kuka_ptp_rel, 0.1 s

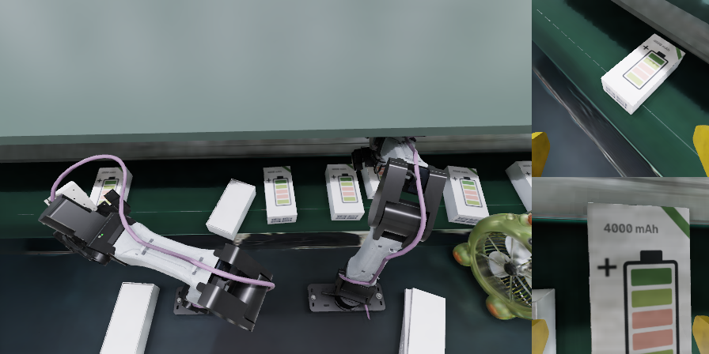R joints -19 102 70 -31 2 -23, 396 -325 93, 42 -19 -89, 1 -98 21, 93. L joints 67 57 48 -29 16 11, 162 449 226, 55 59 -59, 74 -67 2, 94. Camera -138 28 849, 54 0 -84, -2 -100 -1

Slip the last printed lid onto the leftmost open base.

R: PTP_REL {A1 -0.43, A2 0.50, A3 -0.30, A4 0.78, A5 -0.18, A6 -0.41}
R: GRIP(94.4)
L: GRIP(94.4)
